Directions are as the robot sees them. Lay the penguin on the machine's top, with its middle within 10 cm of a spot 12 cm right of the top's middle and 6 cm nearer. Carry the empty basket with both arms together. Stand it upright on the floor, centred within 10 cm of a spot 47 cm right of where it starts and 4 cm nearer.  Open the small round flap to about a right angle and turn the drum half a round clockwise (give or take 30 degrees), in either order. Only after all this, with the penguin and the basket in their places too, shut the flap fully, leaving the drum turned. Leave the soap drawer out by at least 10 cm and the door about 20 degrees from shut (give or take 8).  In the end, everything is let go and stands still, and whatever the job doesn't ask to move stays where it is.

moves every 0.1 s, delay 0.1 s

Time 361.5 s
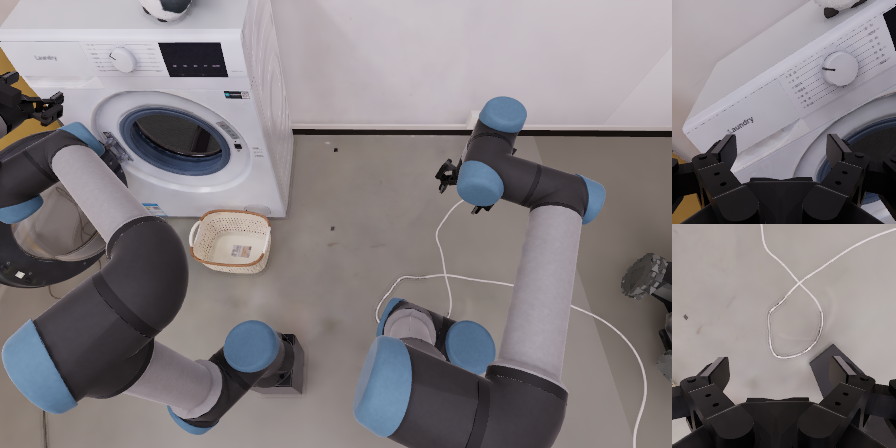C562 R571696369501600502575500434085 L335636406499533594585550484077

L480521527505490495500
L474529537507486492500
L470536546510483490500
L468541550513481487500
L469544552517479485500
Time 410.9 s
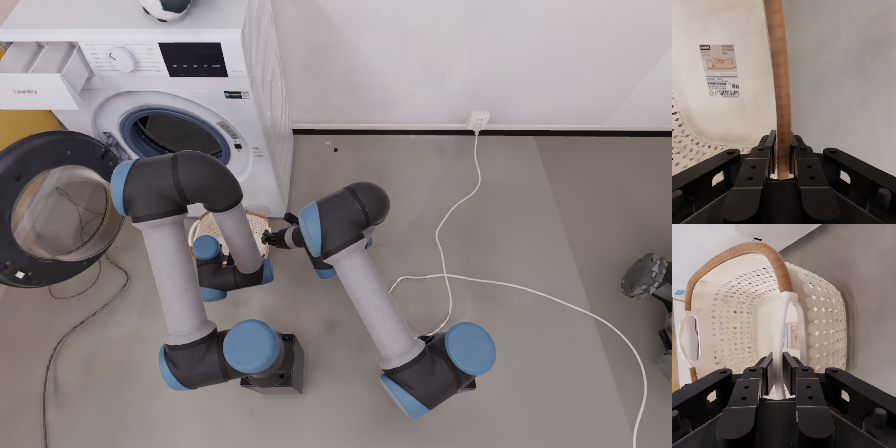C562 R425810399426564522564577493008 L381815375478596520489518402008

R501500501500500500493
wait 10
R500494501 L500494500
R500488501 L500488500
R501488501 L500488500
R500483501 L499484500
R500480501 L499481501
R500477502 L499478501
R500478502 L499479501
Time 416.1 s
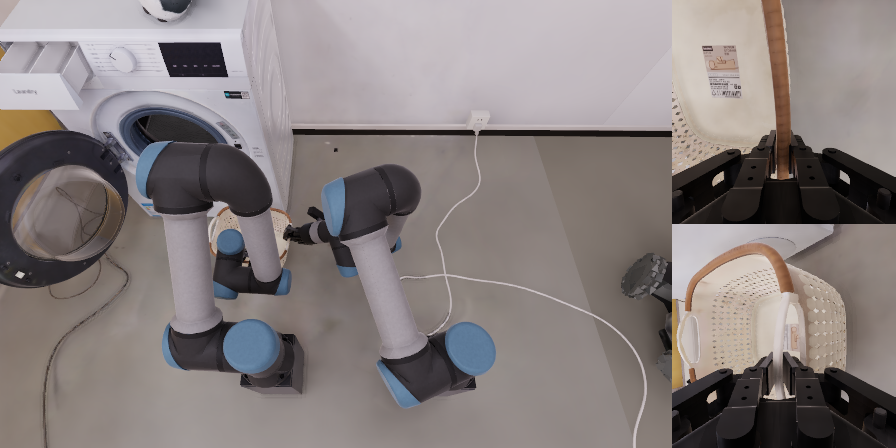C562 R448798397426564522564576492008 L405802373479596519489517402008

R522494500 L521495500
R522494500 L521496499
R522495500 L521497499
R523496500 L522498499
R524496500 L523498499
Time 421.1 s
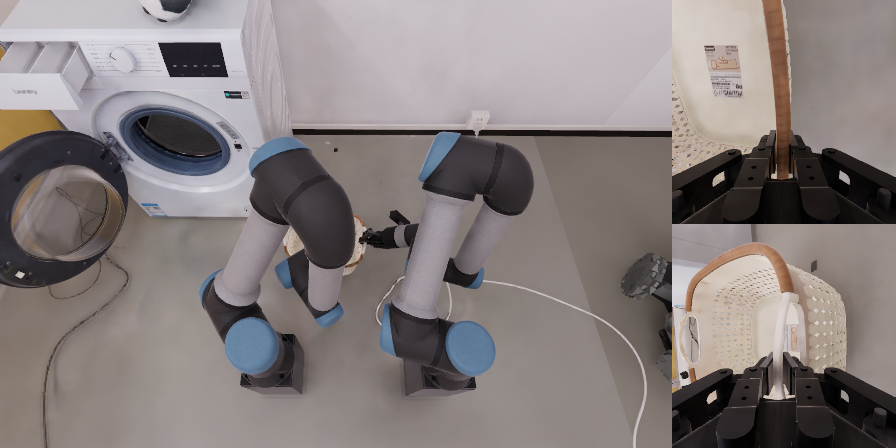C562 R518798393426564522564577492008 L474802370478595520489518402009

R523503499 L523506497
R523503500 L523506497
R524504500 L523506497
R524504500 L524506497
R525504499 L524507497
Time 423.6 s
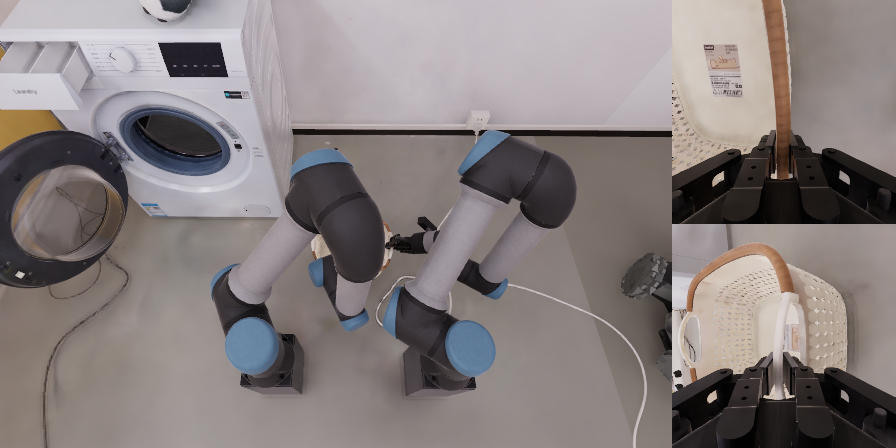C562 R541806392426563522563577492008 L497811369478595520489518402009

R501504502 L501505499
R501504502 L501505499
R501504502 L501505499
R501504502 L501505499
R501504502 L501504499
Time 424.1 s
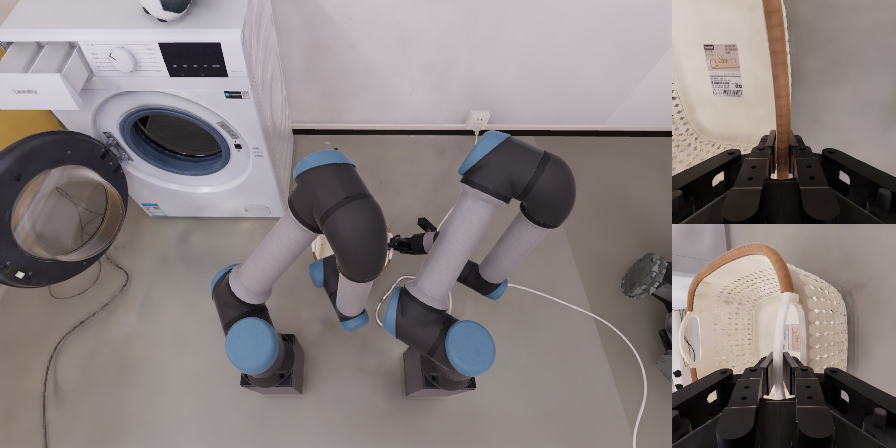C562 R541807392426563522563577492008 L497812369478595520489518402009

R501504502 L501504499
R501504502 L501504499
R501504502 L501505499
R501504502 L501505499
R501503502 L501504499
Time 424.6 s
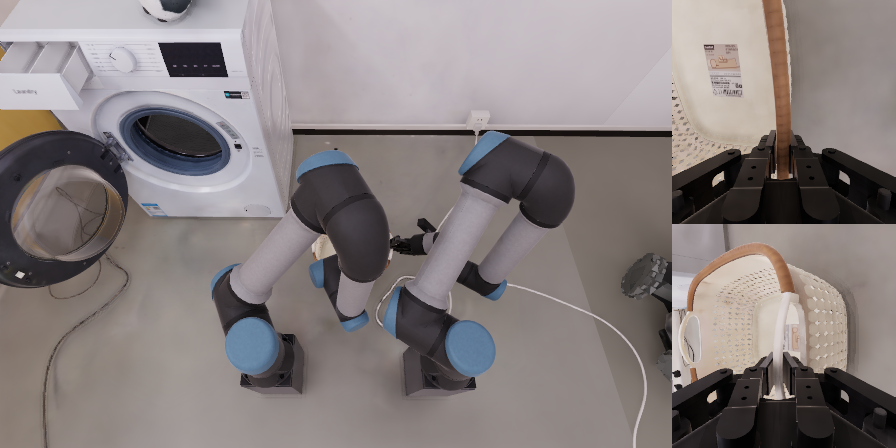C562 R541808392426563522563577492008 L497813369478595520489518402009

R501502502 L501503499
R501501502 L501502499
R501500502
R501500502
R501499502
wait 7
R501499501500500500539 L500500500499500500530
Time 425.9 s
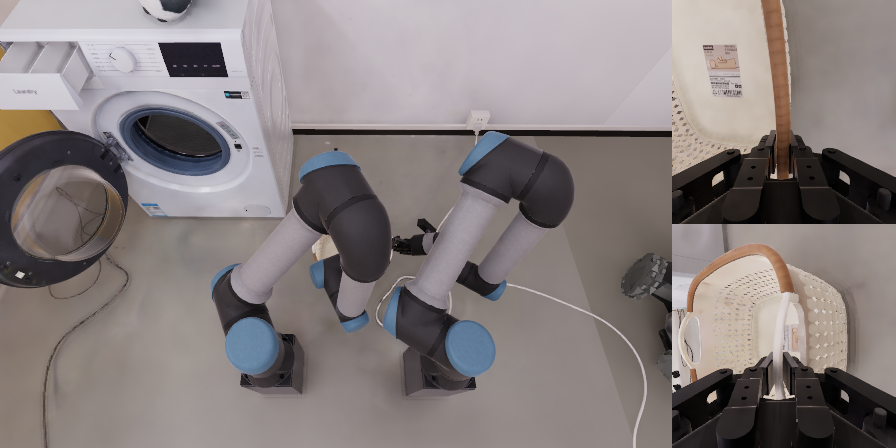C562 R541809392426563522564577492008 L498814369478595520489518402008

R501499501500500500539 L500500500499500500530
R500499501500500500539 L500500500499500500530
R500499501500500500539 L500500500500500500530
R500499501500500500528 L500499500500500500523
R500499500500500500514 L501499501500500500508
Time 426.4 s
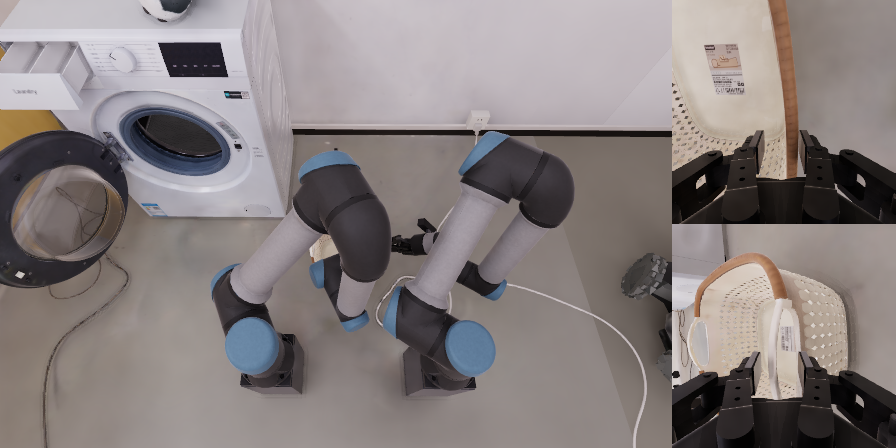C562 R542809392426563523564577492046 L497814368478596519489517402038

hold
hold
hold
hold
hold
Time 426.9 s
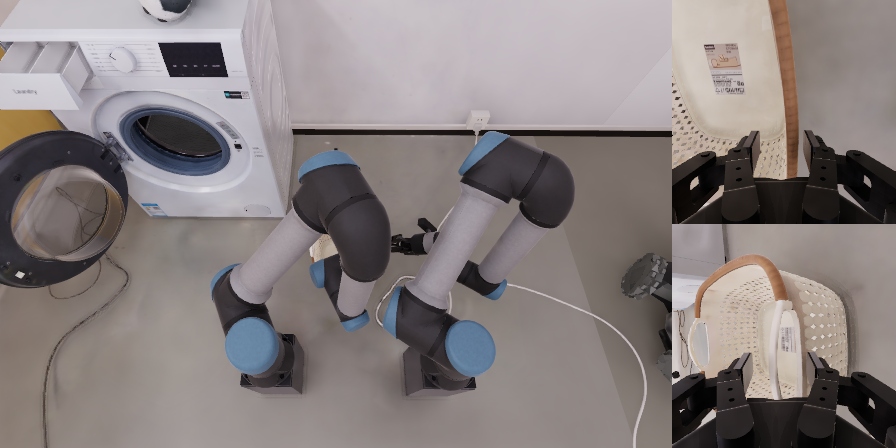C562 R542808392426563522564577492047 L498813369478596519489517402039

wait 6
R504497499 L501494498
R508493497 L502489497
R513489496 L503483496
R513489496 L503484496
R515488496 L504482495
R516487495 L504481494
R517486495 L504479493
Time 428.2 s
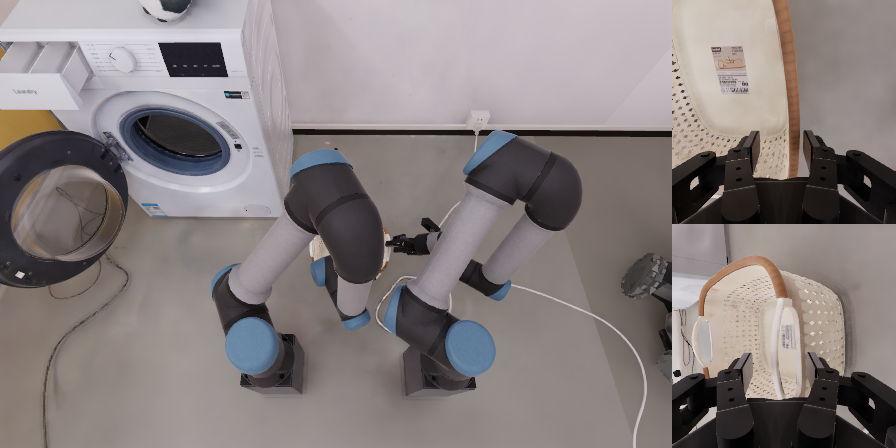C562 R545805391426563522563577492047 L499809368478596519489517402039

R518485494 L504478493
R519484494 L504477493
R519484494 L504476493
R518485495 L504478493
R513489496 L503484495
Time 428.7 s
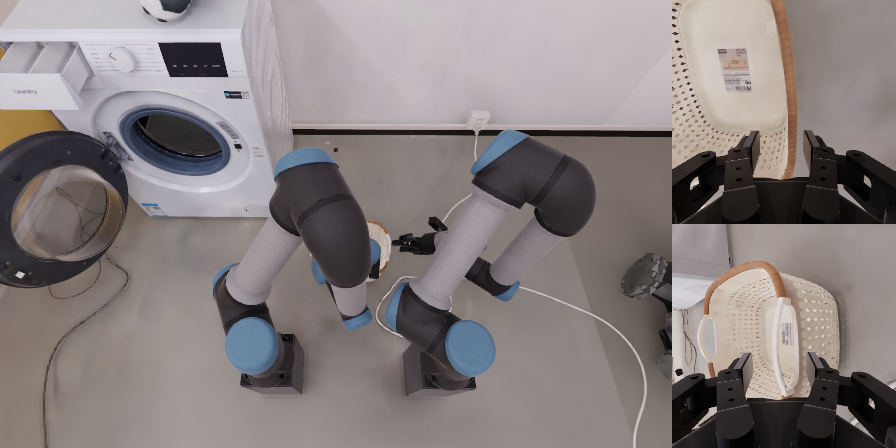C562 R550801390426563522563577492047 L500802367478596519489517402039

R509493497 L502490496
R505496499 L501495497
R503498499 L500498497
R502499500 L499499498
L499500498
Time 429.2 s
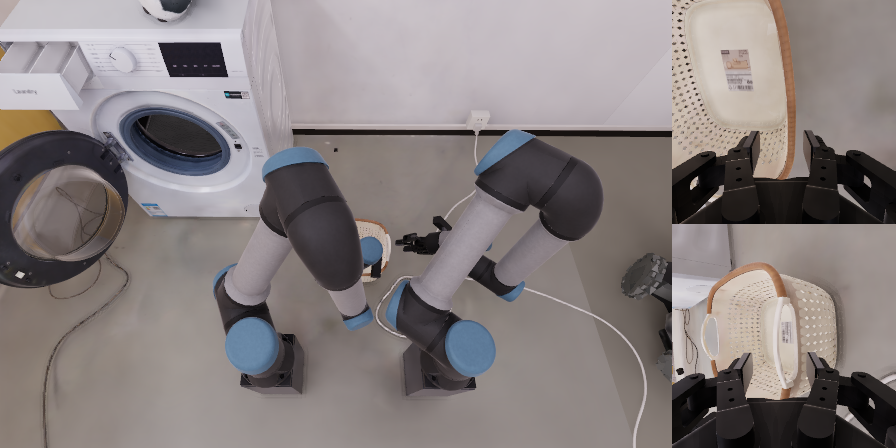C562 R552799389426563522563577492047 L501799366478596519489517402039

hold
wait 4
L495500504500498499500
L482499512500491497500
L461498524499481494500
L439496535499470491500
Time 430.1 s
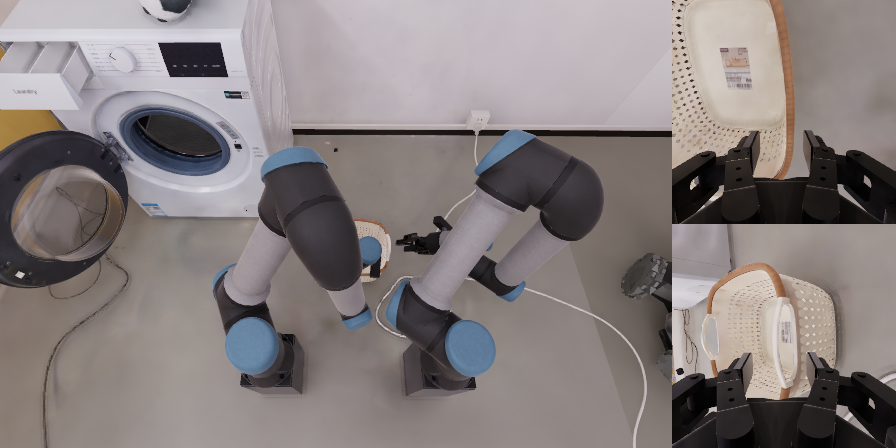C562 R552799389426563522564577492047 L497799368479596518495517402039

L418494541499460488500
L405492542500455486500
L400491537501454485500
L407491530502457486500
L425493521502466489500
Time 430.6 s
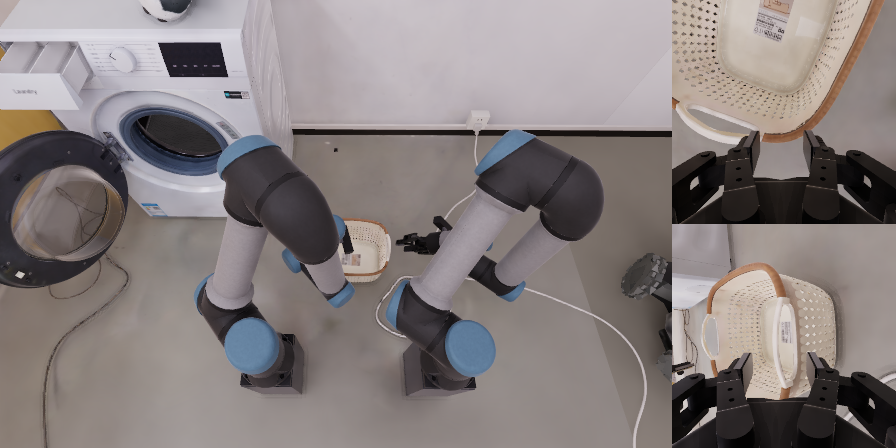C562 R553799389426563522564577492047 L471797378486599510539515409039

L449495513502477493500
L469496507501486496500
L484498504501493498500
L492498502500496499500
L496499502
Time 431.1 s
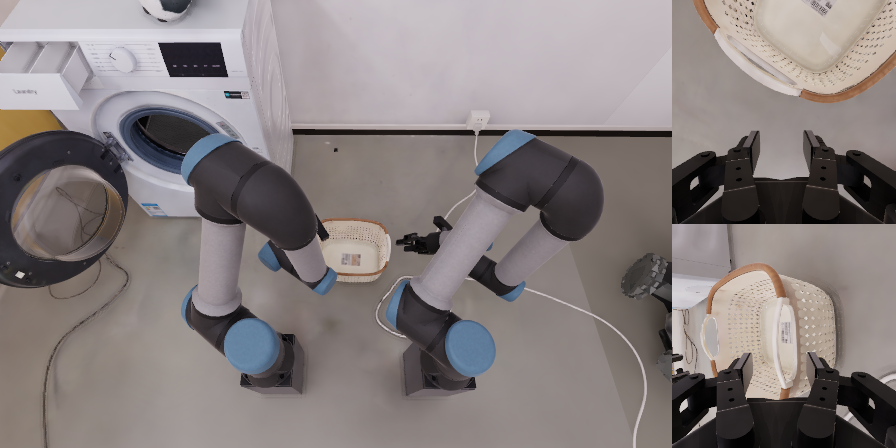C562 R553799389426564523564577492047 L461796380489599509553514416039

L498499501
hold
hold
hold
hold
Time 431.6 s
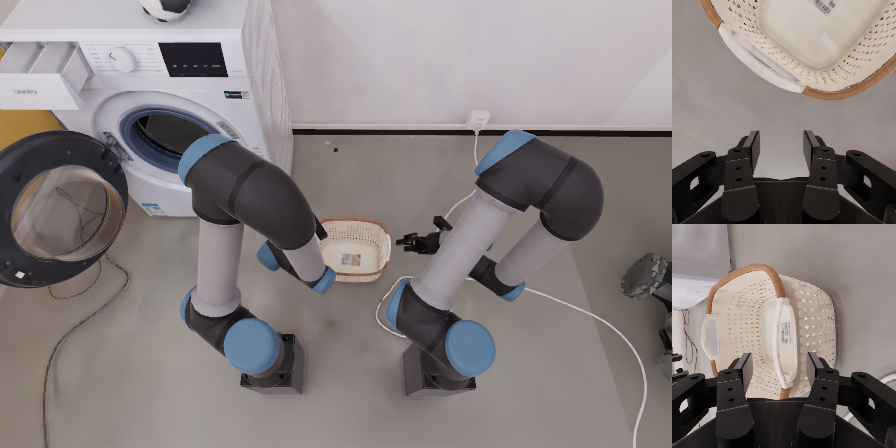C562 R553799389426563523564577492047 L460796381489599509554513417039

L500502507501499499500
L498507522503493495500
L491515546506484489500
L478525573510475483500
L458535597515466478500
L432545613520460474500
L438538590517467480500
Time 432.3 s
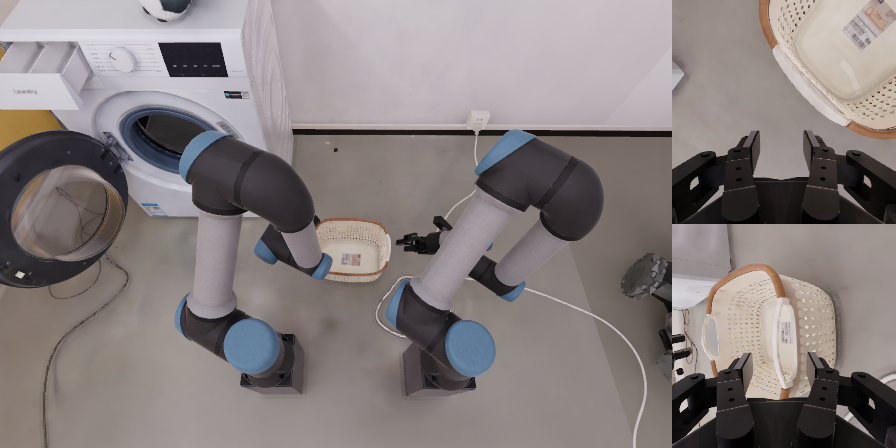C562 R553799389426563523564577492047 L454802400501598518573511433039

L414542589520465479500
L393546581522465480500
L410537560518472485500
L394540552520471485500
L389540538520472487500
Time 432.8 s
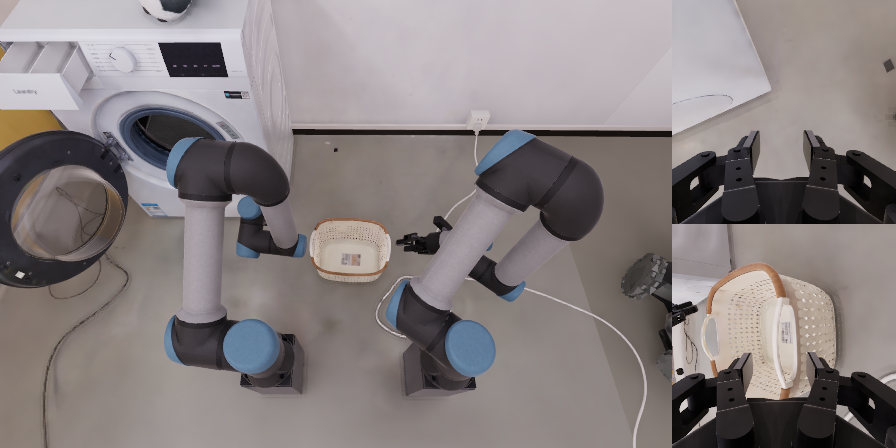C562 R553799389426563523564577492047 L427814425510591540593505465039

L390539527519474489500
L407533516516479491500
L435524507511486494500
L461516502506492497500
L480510499503496498500
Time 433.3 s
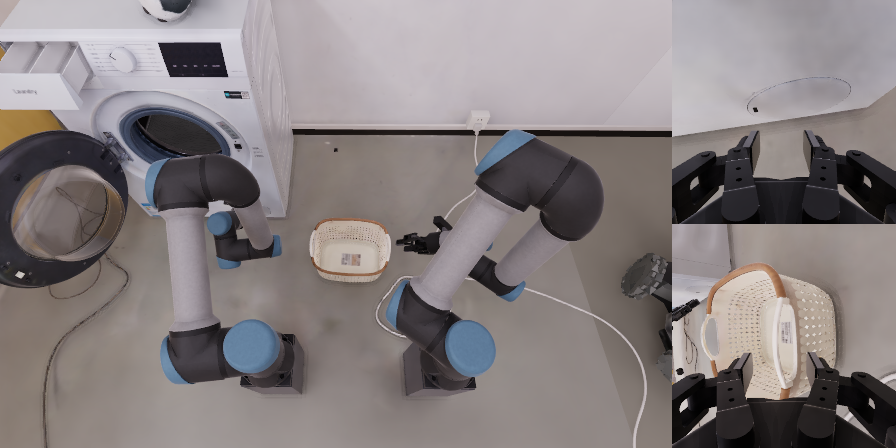C562 R553799389426563522564577492047 L400822431507582557599500487039

L491506498
L496505498
L499504498
L500503498
L501502498
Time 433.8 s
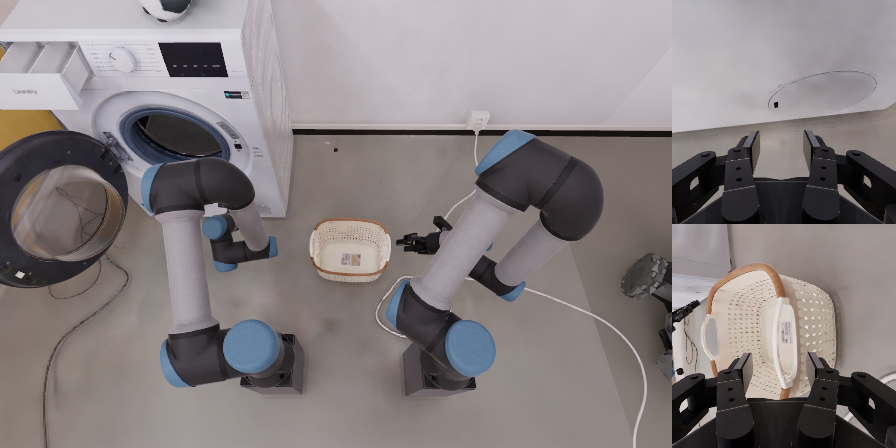C562 R553799389426563522564577492047 L398823431507581558599500488039

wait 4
L501501503
L501502506
L501503509
L501504511
L501504511
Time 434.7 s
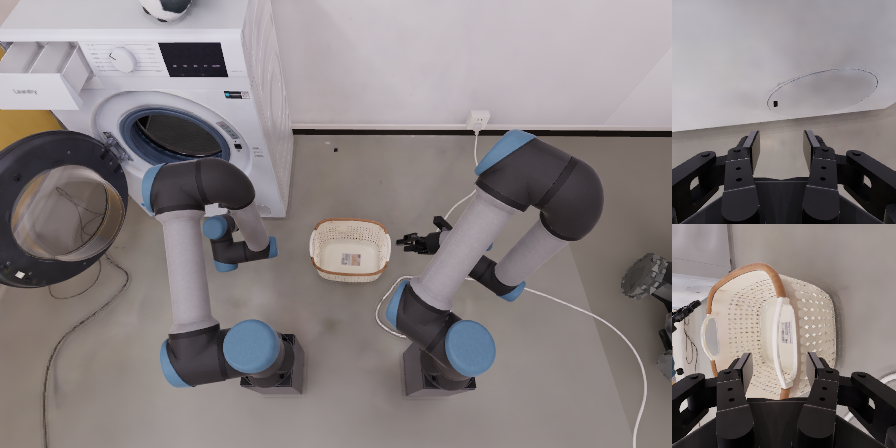C562 R553799389426563522564577492047 L398824432507581558599499488039

L501504511
L501504510
L501504510
L501504509
L501503508
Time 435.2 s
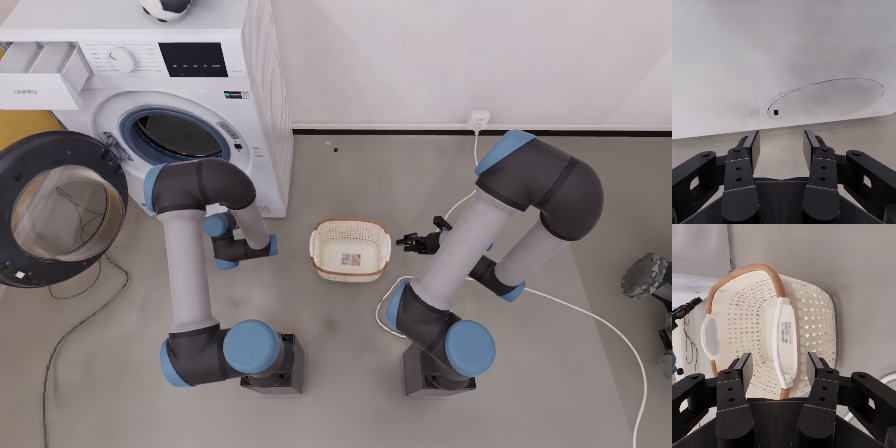C562 R553799389426563522564577492047 L398825434507581558599499488039

L501503507
L501502507
L501501506
L501501506
L500501506
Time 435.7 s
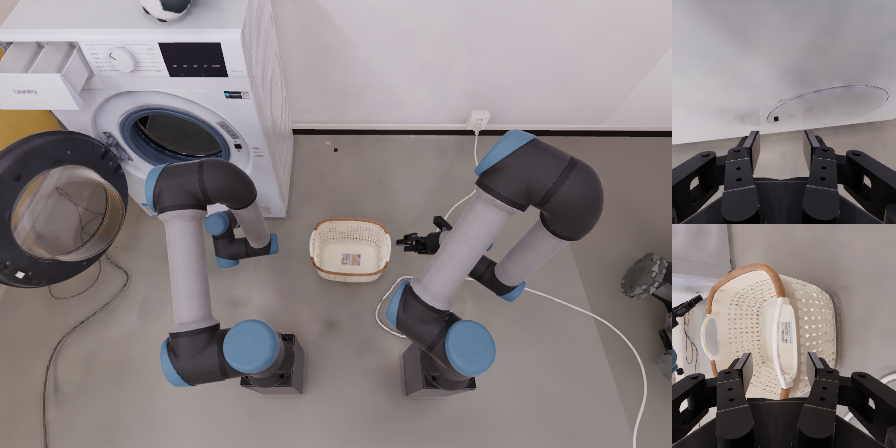C562 R553799389426563522564577492047 L398826436507581558599499488039

L500501506
L500500506
L500500506
L500500505
L501500506
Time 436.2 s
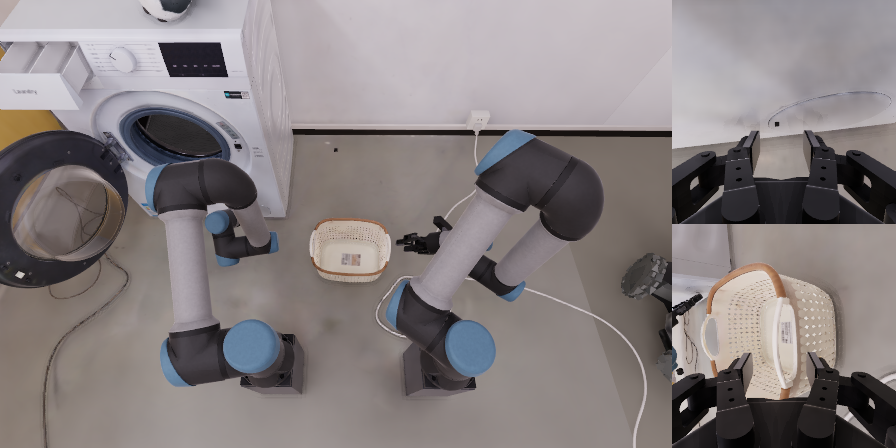C562 R553799389426563522564577492047 L398826437507581558599499488039

L501500506
L501500506
L500500505
L500500504
L501500504
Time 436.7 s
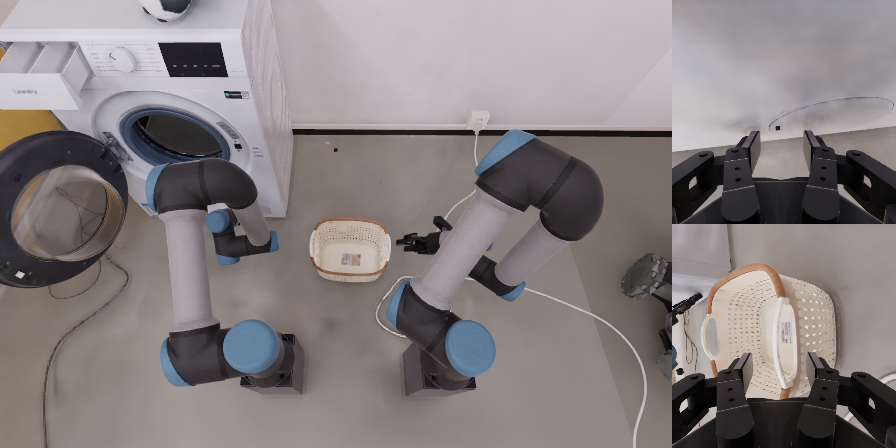C562 R553799389426563522564577492047 L398826438507581558599499488039

L501500503
L501499503
L501499503
L501499503
L501499503
L501499503
L501499503
L501499503
L501499503
L501499503
L501499503
L504499502
L507499501
L510499500
L512499500
L513499501
L513499501
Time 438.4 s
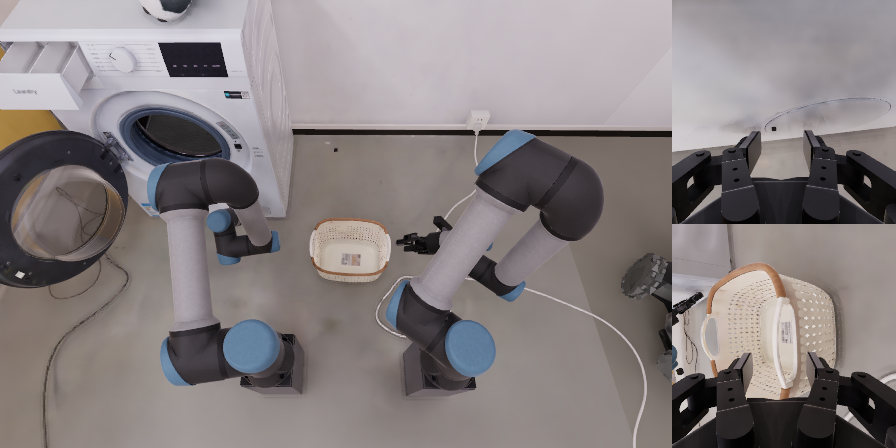C562 R553799389426563522564577492047 L399826438507581558599500489039

L510499501
L508499501
L507499497
L506499494
L506499493
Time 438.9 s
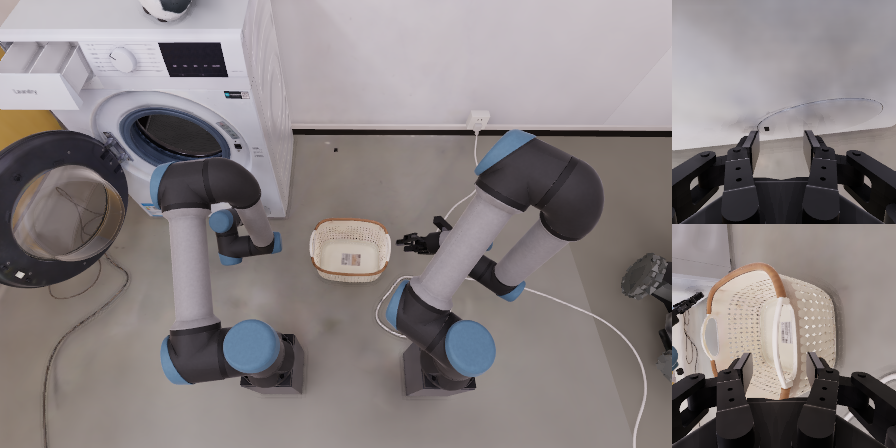C562 R553799389426563522564577492047 L400826438506581558599500489039

L506499491
L507499491
L507499490
L507499491
L507499491
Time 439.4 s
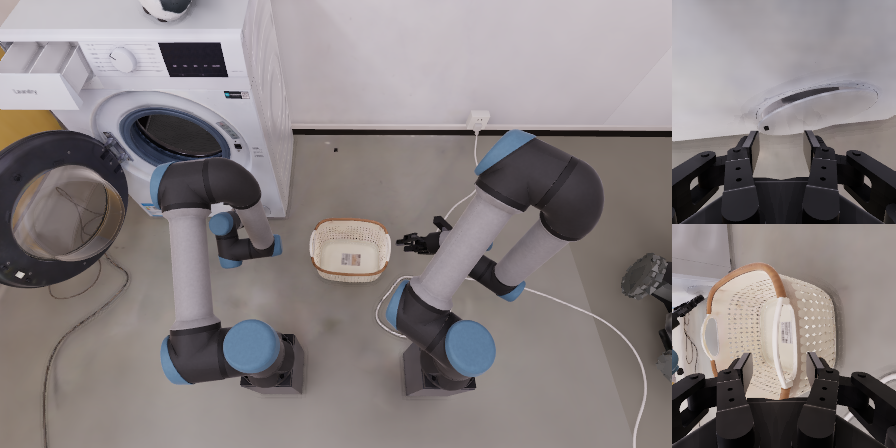C562 R553799389426563522564577492047 L401826434506581558599500489039

L507499492
L507499492
L507498493
L507498493
L507498494
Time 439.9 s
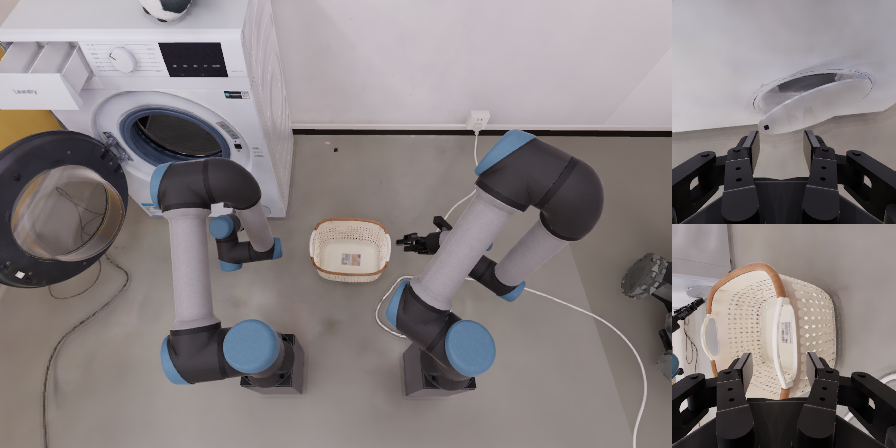C562 R553799389426563522564577492047 L401826432506581558599500489039

L507498496
L506499497
L504498499
L503498500
L502498501
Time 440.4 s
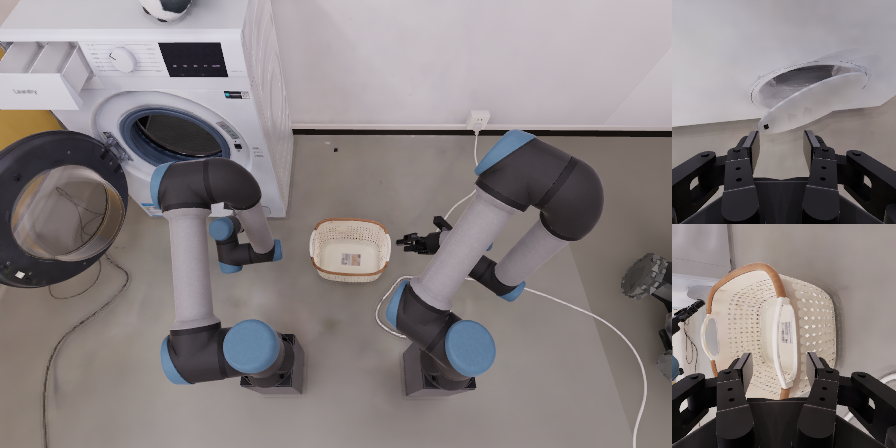C562 R553799389426563522564577492047 L401826430506581558599500489039

L501498501
L500498501
L499499501
L498499501
L497499502
L497499501
L496499501
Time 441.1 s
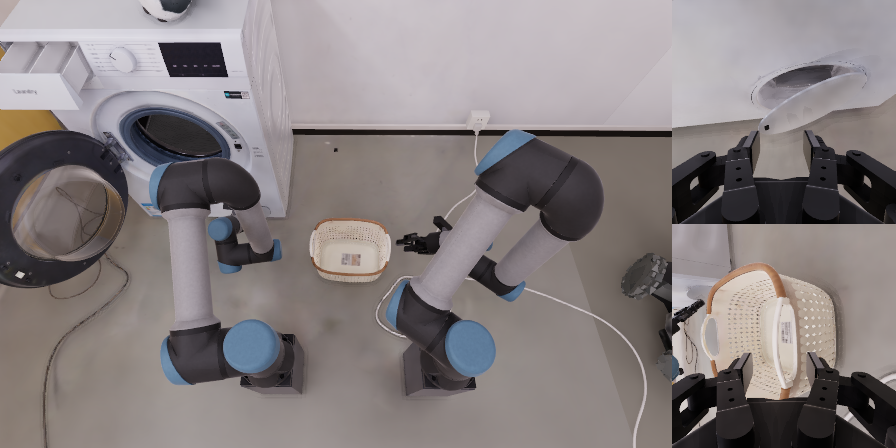C562 R553799389426563522564577492047 L401826431507581558599500488039

L495499501
L495499501
L496499501
L497499501
L498499501
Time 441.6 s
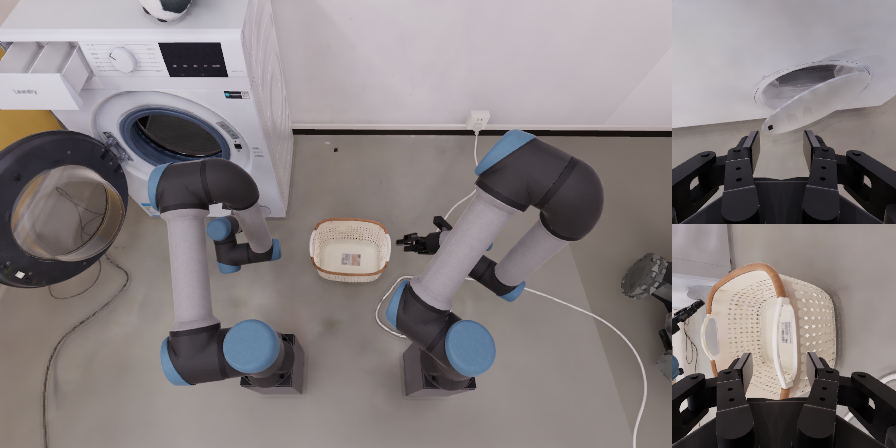C562 R553799389426563522564577492047 L400826431507581558599499488039

L498499501
hold
hold
hold
hold
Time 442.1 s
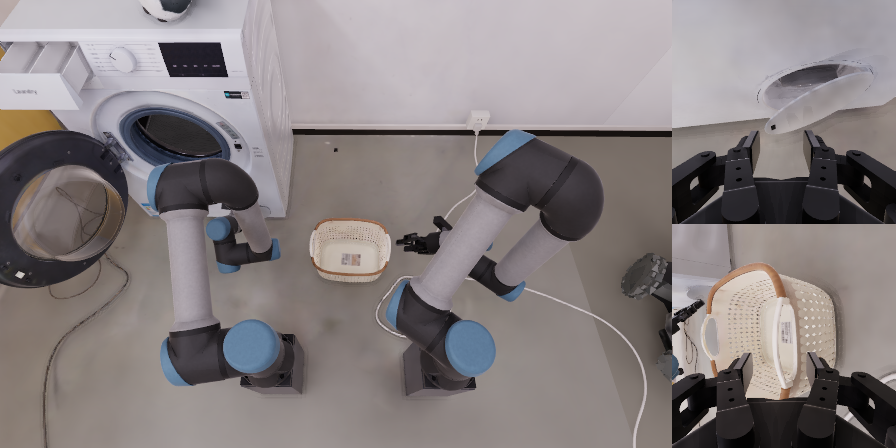C562 R553799389426563522564577492047 L400826431507581558599500488039

hold
L500499506
L500499511
L500499511
L500499509
L506500504
L511500501
L514499494496498496500
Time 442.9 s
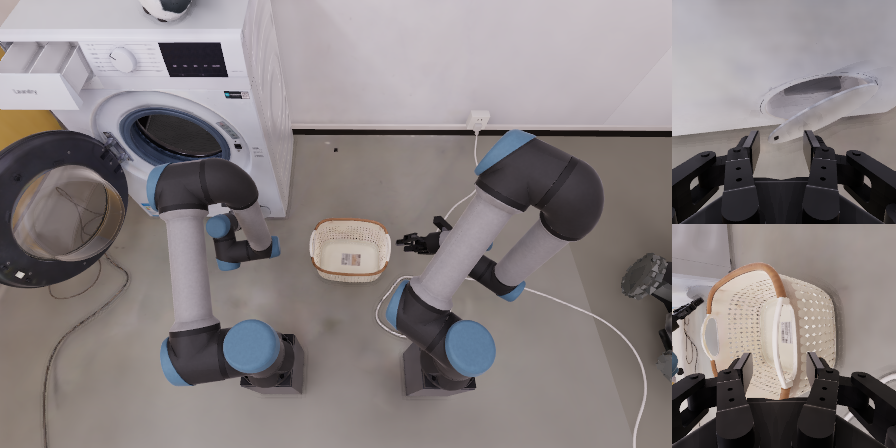C562 R553799389426563522564577492047 L400826433507581558599500488039

L515498488492496492500
L512498488492496492500
L513497485489494489500
L514497484486493486500
L517496482483493482500
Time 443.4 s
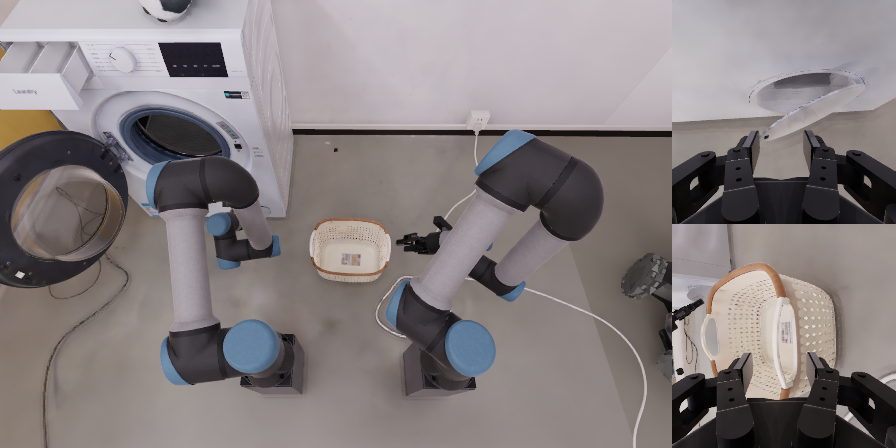C562 R553799389426563522564577492047 L403825430512585551599490494039

L519495481481493480500
L521494480480493478500
L523493480479494476500
L525493481478495475500
L526492483478496475500
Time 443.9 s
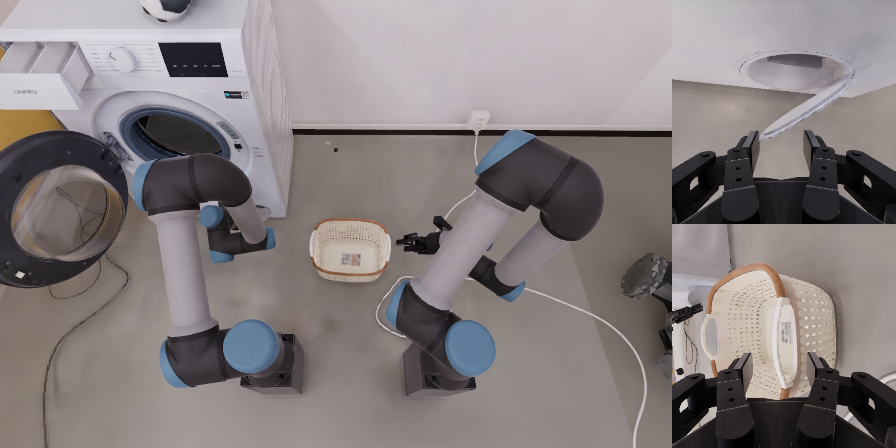C562 R553799389426563522564577492047 L407825424526590536595470505039

L526492486478497475500
L525491487478497475500
L518493490483498481500
L516494491489498487500
L515495493494499492500
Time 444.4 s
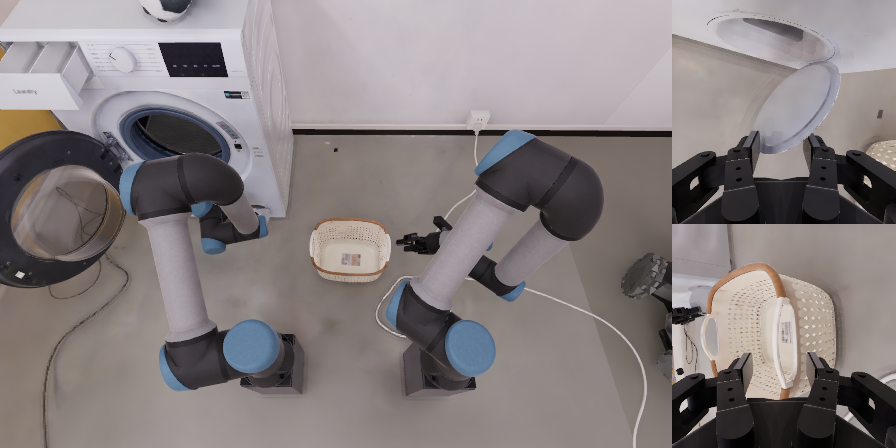C562 R553799389426563522564577492047 L414822420547586519585450516039

L515496493497499496500
L515497494
L513498494
L513498496
L512499498
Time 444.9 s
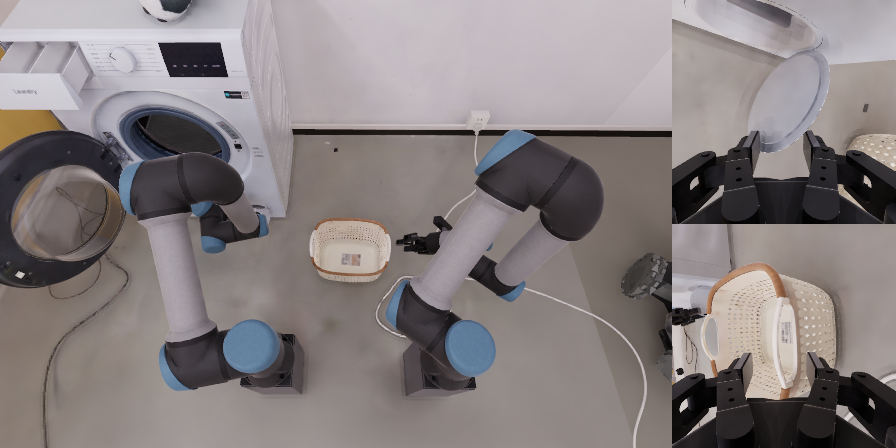C562 R553799389426563522564577492047 L417821419549585518583448518039

L512499499
L512500500
L512500501
L511500501
L510501500
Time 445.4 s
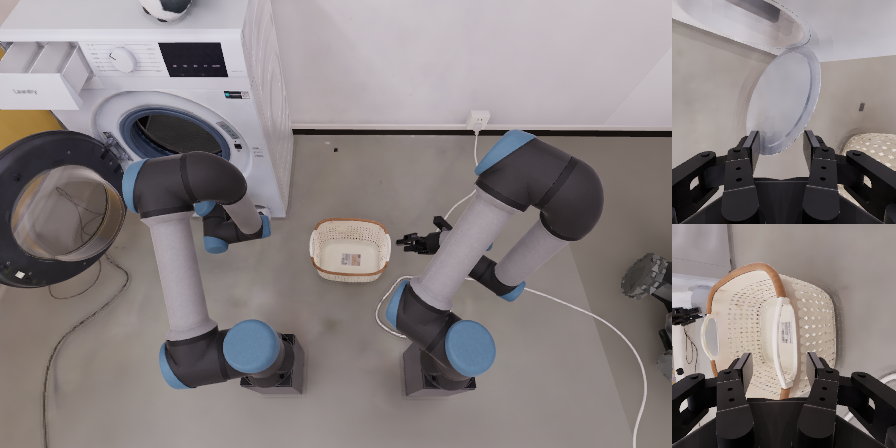C562 R553799389426563522564577492047 L420821419550585518583448518039

L508501500
L507501500
L507501500
L506502500
L506502499
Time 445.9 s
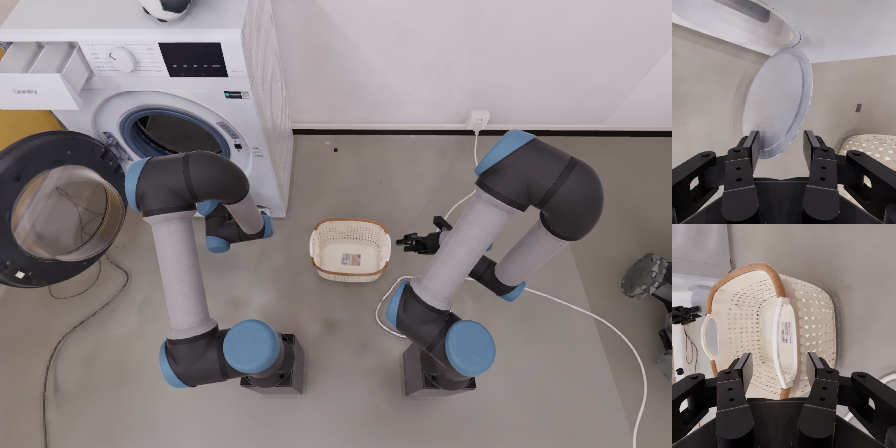C562 R553799389426563522564577492047 L422821420550585518583448518039

L506502499
L506502499
L506502499
L506502499
L506503499
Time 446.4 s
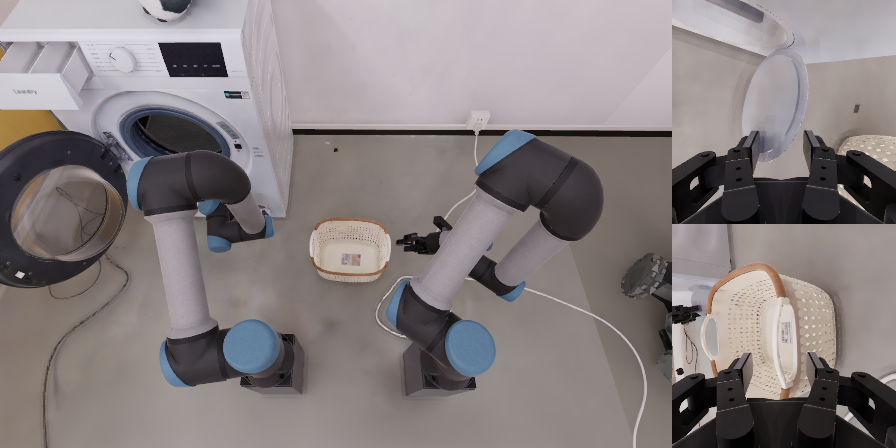C562 R553799389426563522564577492047 L423821420550585518583448518039

L506503499
L506503499
L506503499
L506503499
L505503499
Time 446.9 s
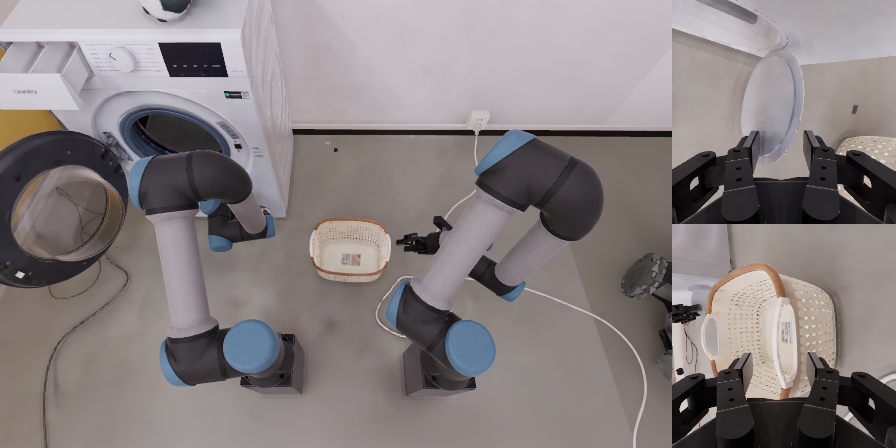C562 R553799389426563522564577492047 L424820421550585518583448517039

L504503498
L503504498
L502504498
L502504498
L502504497
L501503498
L501502498
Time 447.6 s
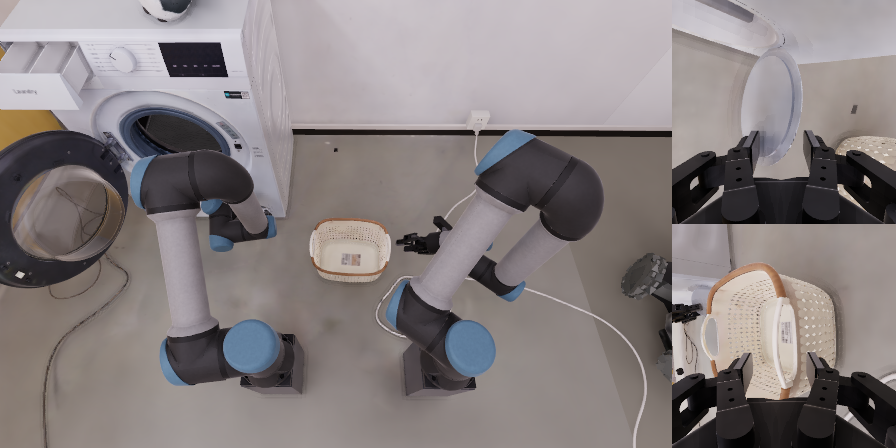C562 R553799389426563522564577492047 L425821420550585518583448518039

hold
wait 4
L493500500
L487500499
L482500499
L478500499
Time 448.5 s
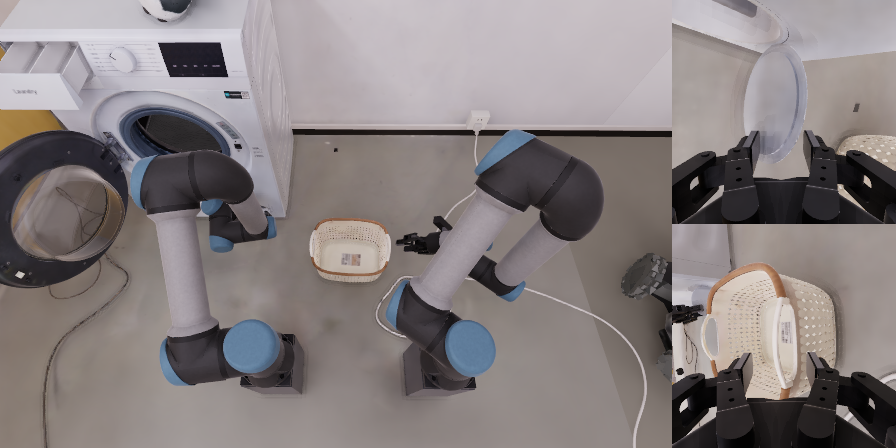C562 R553799389426563522564577492047 L424822420549585517584448518039

L476500499
L479500500
L478500502
L478499504
L478499505
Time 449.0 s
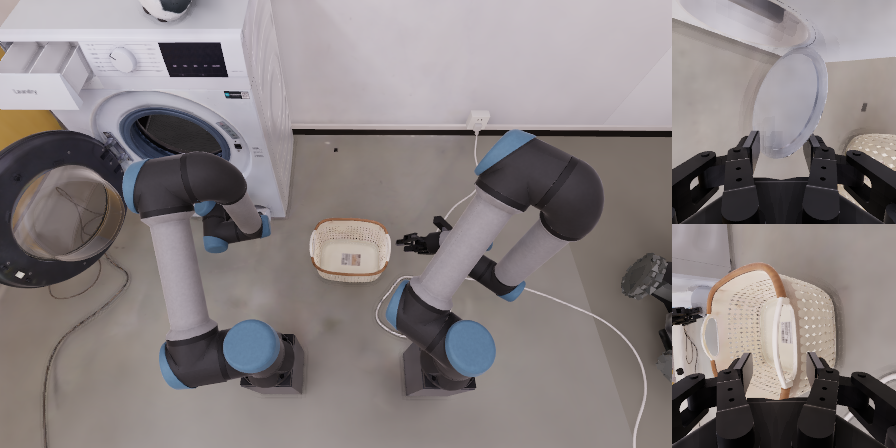C562 R553799389426563522564577492047 L417822419549585517584448518039

L477500506503499504500
L476500508507498509500
L479501508507498510500
L478501510510497514500
L478502511512496516500
